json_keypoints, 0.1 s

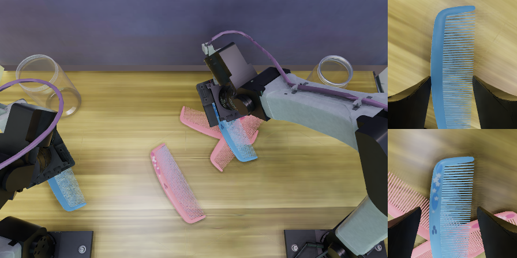R 314 -88 21, 42 16 -89, 36 -93 0, 72. L 175 296 57, 43 25 -87, 49 -87 0, 53. Camera 2 -1 717, 36 -1 -93, -1 -100 1
{"right": {"points": [263.6, -108.1, 128.5, 297.7, -45.3, 21.5, 330.9, -131.4, 21.4]}, "left": {"points": [123.3, 265.7, 161.1, 193.3, 263.6, 57.0, 157.1, 327.6, 57.3]}}

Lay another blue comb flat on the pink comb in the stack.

{"right": {"points": [264.3, -107.9, 127.8, 302.7, -58.5, 20.6, 325.6, -117.8, 20.3]}, "left": {"points": [123.1, 265.6, 161.1, 190.5, 268.1, 57.0, 159.6, 322.9, 57.3]}}
